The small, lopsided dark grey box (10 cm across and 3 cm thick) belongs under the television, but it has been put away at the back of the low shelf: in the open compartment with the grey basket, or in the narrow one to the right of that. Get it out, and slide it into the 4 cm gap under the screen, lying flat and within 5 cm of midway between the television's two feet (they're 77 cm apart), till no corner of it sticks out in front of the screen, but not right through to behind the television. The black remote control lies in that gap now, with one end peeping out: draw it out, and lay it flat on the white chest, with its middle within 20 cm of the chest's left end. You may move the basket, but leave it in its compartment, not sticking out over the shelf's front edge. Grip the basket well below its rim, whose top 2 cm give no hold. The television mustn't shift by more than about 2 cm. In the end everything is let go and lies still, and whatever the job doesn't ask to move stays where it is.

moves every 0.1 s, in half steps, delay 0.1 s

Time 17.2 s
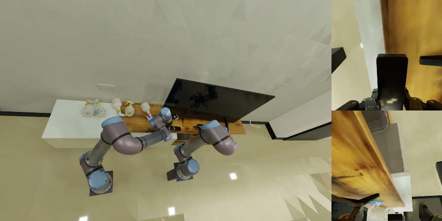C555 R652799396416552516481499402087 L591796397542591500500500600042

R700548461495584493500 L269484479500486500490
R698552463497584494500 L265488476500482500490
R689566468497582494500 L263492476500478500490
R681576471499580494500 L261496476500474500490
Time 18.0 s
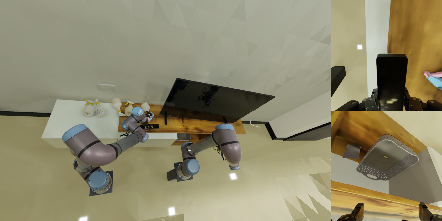C555 R700817389449557565421500438087 L531793392541591507482500598042

R620650504504564500500 L259500473500468500490
R610664509506562503500 L259500473500468498490
R601674514506558503500 L259502473500468500490
R597680518508556503500 L259502473500468500490
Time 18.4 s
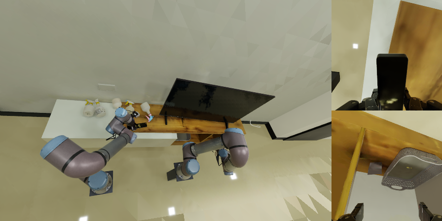C555 R715835390468556576408501462087 L501793390540591513469500595042

R591674517506552503500 L259500475500468500490
R587668516506550503500 L259500477500468500490
R565624512504536502500 L317500484500476500490
R543582509504524500500 L375500487500484500490
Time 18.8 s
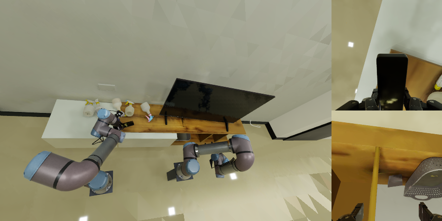C555 R726856392485554583402500482087 L473793387538591518456500590042

R524546505502514500500 L430500492500492500490
R512522503502506500500 L466502496
R506510503 L484502498
R502506500 L494502499
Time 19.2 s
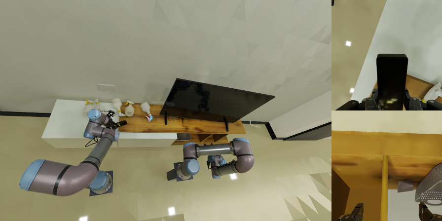C555 R729861392490554584401500488087 L464793386537591520453500588042

hold
hold
hold
hold
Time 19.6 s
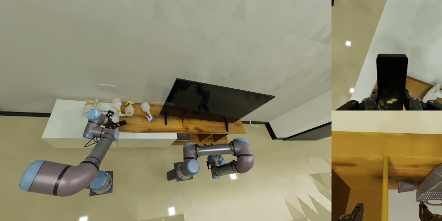C555 R729862392490553584401500488087 L463793386537591520453500588042

R506510501500504500500 L444500493500492500490
R512522503500508500500 L387500487500484500490
R512520503500508500500 L329500482500478500490
R510516503 L293498477500472500490
R504510502 L273496477502470500490
R502506500 L263498476502470500490
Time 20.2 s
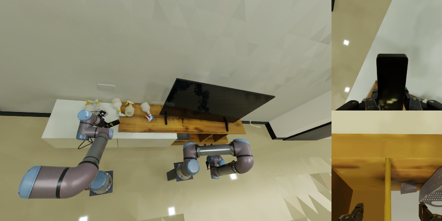C555 R731864392493553584400500491087 L443794384535591523445500583042

L259498475502468500490
L257498475500468500490
L259500477500468500490
L261504480500470500490
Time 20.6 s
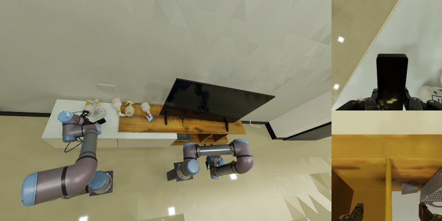C555 R731865392493553584400500492087 L418794382532591527436500577042

L268512485500470500490
L273518491502470500490
L284532501502470500490
L293542510502470500490
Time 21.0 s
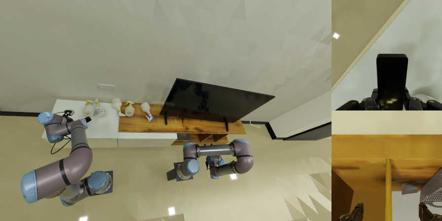C555 R731865392493553584400500491087 L387796380528591531425500567042

L308560522500472500490
L321576535500472500490
L340584541500476500490
L356590545500476500490
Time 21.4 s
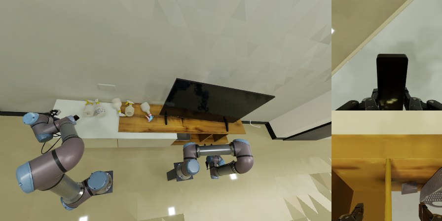C555 R731865392493553584400500491087 L364803383525591534418500557042

L387584539500482500490
L414578532500486502490
L443570521500490502490
L464564514502494502490
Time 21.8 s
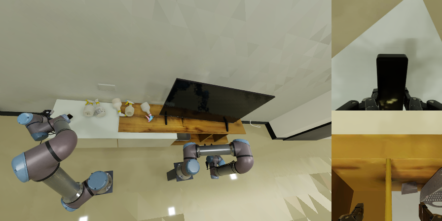C555 R731865392493553584400500491087 L352813387522591536414501551042

L479556508
L487550505
L492534503
L496524500
